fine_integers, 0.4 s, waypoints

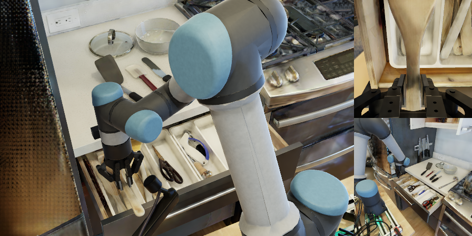R 391 298 -2, -18 0 -98, -1 -100 0, 18. Camera -374 508 982, 65 -32 -69, -44 -90 0
39060,29811,-178,-31269,147,2902,1799

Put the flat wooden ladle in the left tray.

48445,29736,-4284,-31502,19,1670,8
